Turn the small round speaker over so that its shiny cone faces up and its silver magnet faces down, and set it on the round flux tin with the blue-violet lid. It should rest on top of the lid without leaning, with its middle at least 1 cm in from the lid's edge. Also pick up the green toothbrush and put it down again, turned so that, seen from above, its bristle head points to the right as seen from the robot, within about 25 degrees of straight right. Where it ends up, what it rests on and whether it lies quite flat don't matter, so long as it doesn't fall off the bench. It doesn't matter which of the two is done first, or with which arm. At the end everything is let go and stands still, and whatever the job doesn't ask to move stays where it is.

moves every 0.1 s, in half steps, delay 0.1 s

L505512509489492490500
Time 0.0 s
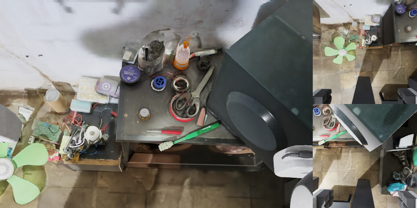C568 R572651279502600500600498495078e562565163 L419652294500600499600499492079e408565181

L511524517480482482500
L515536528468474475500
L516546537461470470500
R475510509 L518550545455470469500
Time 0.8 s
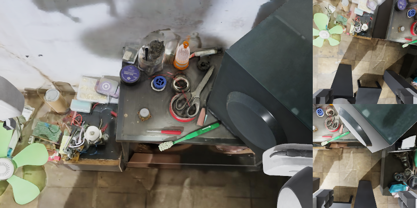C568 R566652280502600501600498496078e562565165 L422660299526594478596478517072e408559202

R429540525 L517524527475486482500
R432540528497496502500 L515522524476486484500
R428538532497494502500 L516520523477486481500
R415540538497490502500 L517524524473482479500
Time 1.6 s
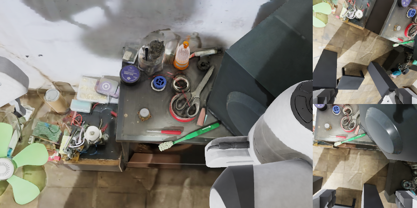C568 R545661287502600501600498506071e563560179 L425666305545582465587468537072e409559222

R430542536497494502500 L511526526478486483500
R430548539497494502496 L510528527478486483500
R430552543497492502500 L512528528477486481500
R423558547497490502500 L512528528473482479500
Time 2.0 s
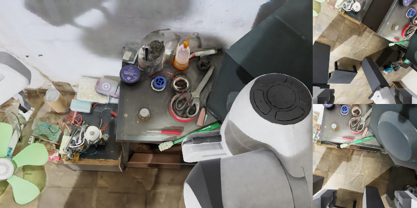C568 R535666292502600501599498512067e561559189 L427669307554575461582466546072e409560230

R437550539497492502500 L507524524478486483500
R437554543497492502496 L505526527478486483496
R439558549497492499500 L508526528477484481500
R436564556499490498500 L511528529473482479500
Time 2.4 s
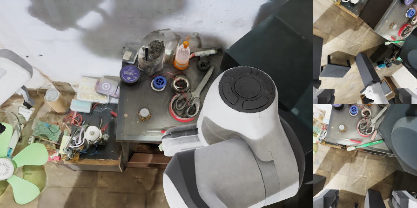C568 R527672297501600500598499517061e559558201 L428672309562567459575464555068e409562238

R446554545499492498500 L507524526478484483500
R445560548497490499496 L507526526476484484500
R447564551497490499500 L508526528475482482500
R442570559500488500500 L509528530473480479500
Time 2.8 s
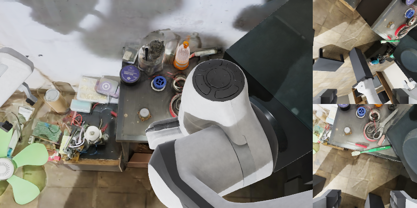C568 R519679303501600500597499523056e557560213 L430675312570558458568464564065e409565246

R452560548500492500500 L507524526478484483500
R452566551500490500500 L505526527478484483500
R451568554499490498500 L508526528475484482500
R448572560500488500500 L510526531473482479500
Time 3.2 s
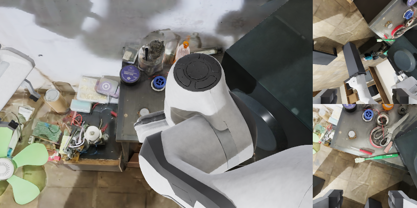C568 R513686309500600500596500529055e555564225 L431677314577548459560465572065e408569253

R456560551500492500500 L507524526478486483500
R457566552500490500492 L507528526478484483500
R456572555500490500492 L508528528477482481500
R455578561500488500500 L510526531473480479500
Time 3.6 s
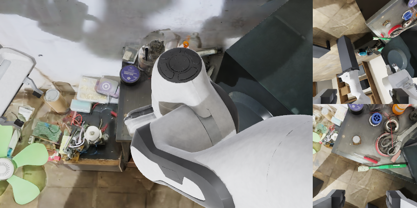C568 R507694315500600499594500534046e553569236 L432680317584538461552468579065e407573259

R463566551500492500500 L507522526478486483500
R463572551501490497500 L508526528477486481500
R463576554502488499500 L512526530476484480500
R459582558502486499500 L513528532475482478500
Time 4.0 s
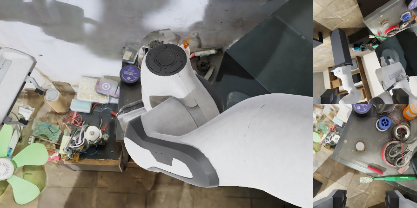C568 R502702322500600499592501539046e551576246 L433683320589528464543473586065e406577265

R467568549502490499500 L510524527480486482500
R467576549502492499500 L510528527476484480496
R469580549502492499500 L512528530475482478500
R469580549503494498500 L513528532474482476500
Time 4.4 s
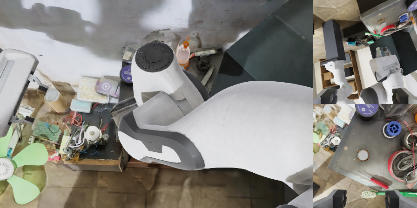C568 R497711327500600498591501542046e548584254 L434686322594517469534478591062e404582270

R472580546503494498500 L511530533474482476500
R476574541 L508530532474482476500
R482564535 L507528531476484480500
R486554530 L507524526478486480500
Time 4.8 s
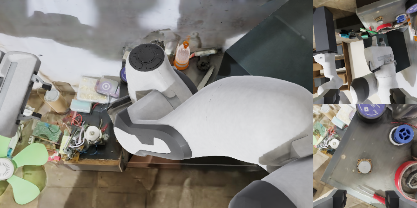C568 R493720332500600498590501544046e544592260 L436689326597506477524486596059e402587275

R490538525 L505516523483490484500
R491534520 L505514520484490486500
R492530517 L505514523484490486500
R493530516 L506514522484490486500
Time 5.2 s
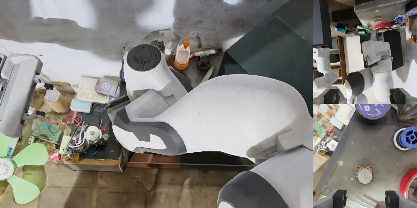C568 R492725334500600498590501544046e543597263 L436691328598499482518491598059e401592278

R493532516 L506516522485490483500
R495534515 L505518520485488483500
R495534515 L504518521485488483500
R497528514 L502516518487492487500
